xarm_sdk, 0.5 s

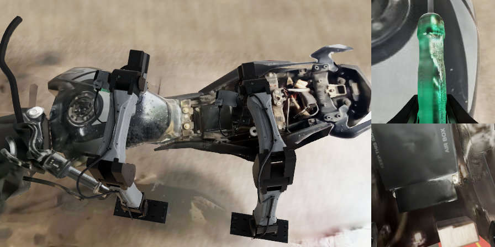R 425 -104 869, 14 13 -98, 99 -1 14, 98. L 380 325 1014, 21 63 -75, 98 -11 18, 25. Camera 30 -32 1821, 30 12 -95, 14 -99 -8
right.set_servo_cartesian([424.8, -104.2, 869.2, 172.1, -7.6, 90.4])
right.set_gripper_position(845)
left.set_servo_cartesian([379.9, 325.4, 1014.0, 166.2, -39.8, 92.7])
left.set_gripper_position(219)

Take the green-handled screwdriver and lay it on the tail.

right.set_servo_cartesian([404.9, -103.3, 929.0, 180.9, -23.5, 74.9])
right.set_gripper_position(850)
left.set_servo_cartesian([368.6, 298.4, 1063.7, 151.3, -39.0, 97.8])
left.set_gripper_position(0)
